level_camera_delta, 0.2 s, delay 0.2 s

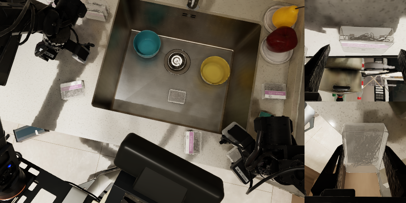R 243 612 -60, 0 100 0, 80 0 60, 48. L -314 653 287, -47 85 23, -42 1 -91, 88. Camera 903, 0 99 16, 100 0 0

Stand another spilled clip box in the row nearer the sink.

R500500500500500500488 L496519499499500501466
